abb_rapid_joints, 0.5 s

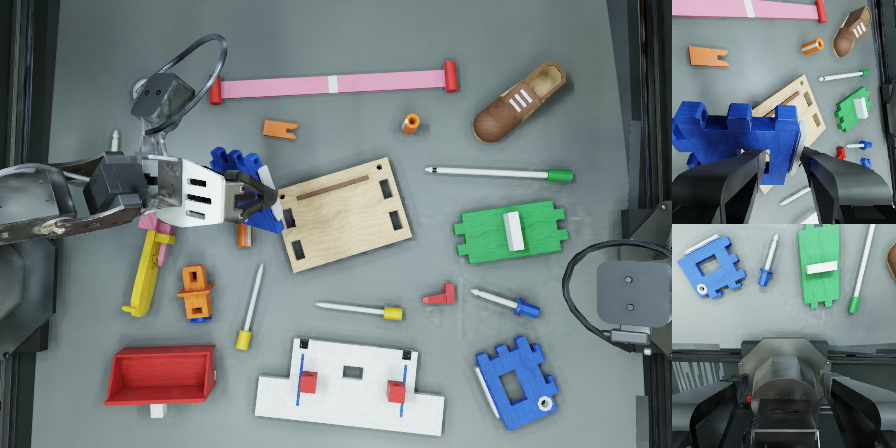R joints 0 -38 39 0 95 1, -1 -330 208, -1 -11 -99, 100 0 -1, 63. L joints 17 -10 46 -13 11 -53, 98 85 123, 15 -66 -73, -20 -75 64, 24. Camera 24 -4 714, 7 0 -100, 0 -100 -1
T_ROB_R: MoveAbsJ [-0.4,-38.0,38.5,0.5,94.5,0.6], vmax, fine, tool0;
T_ROB_R: g_MoveTo 63.4;
T_ROB_L: MoveAbsJ [17.3,-10.4,46.5,-13.2,11.2,-53.3], vmax, fine, tool0;
T_ROB_L: g_MoveTo 23.6;

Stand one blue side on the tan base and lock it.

T_ROB_L: MoveAbsJ [19.2,-7.7,60.1,21.8,-27.2,-83.4], vmax, fine, tool0;
T_ROB_L: g_MoveTo 0.0;
